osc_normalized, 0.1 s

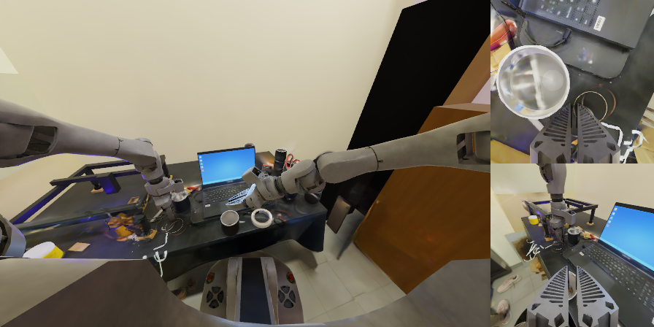R 196 91 165, 27 73 -62, 94 -35 0, 18. L 240 400 14, 0 -1 -100, -81 -59 0, 12. Base. Camera -236 26 613, 86 0 -51, 0 -100 0

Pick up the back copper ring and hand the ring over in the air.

[0.000, 0.014, 0.005, 0.000, 0.000, 0.000, 0.70, 0.006, -0.006, 0.011, -0.002, -0.003, 0.002, 0.78, 0.000, 0.000, 0.000]
